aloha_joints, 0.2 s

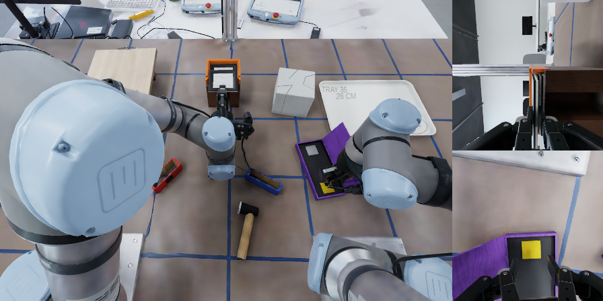R joints 75 -113 150 -127 -90 -205, 276 -310 69, 0 0 -100, -19 98 0, 44. L joints -122 -120 -113 -125 -123 270, 577 26 130, 100 1 0, 0 0 -100, 6. Camera 4 -2 725, 49 2 -87, 2 -100 -1
[-2.126, -2.103, -1.979, -2.180, -2.145, 4.717, 0.08, 1.312, -1.973, 2.612, -2.221, -1.567, -3.584, 0.54]

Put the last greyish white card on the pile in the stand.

[-2.108, -2.126, -1.946, -2.191, -2.126, 4.715, 0.00, 1.312, -1.973, 2.612, -2.221, -1.567, -3.584, 0.54]
